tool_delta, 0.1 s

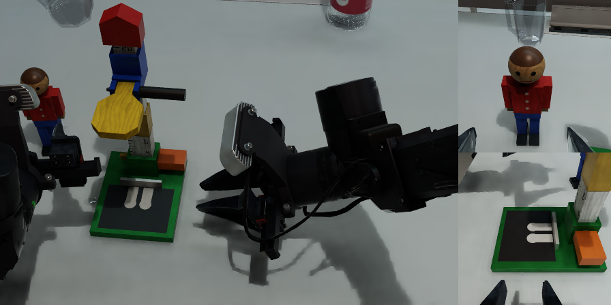R -20 577 410, -91 41 9, 10 0 99, 26. L -221 528 461, -6 26 96, 100 -1 6, 63. Camera 623, 0 77 63, 100 0 0

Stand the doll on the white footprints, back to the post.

R499499501501501500501 L500501513499501501501
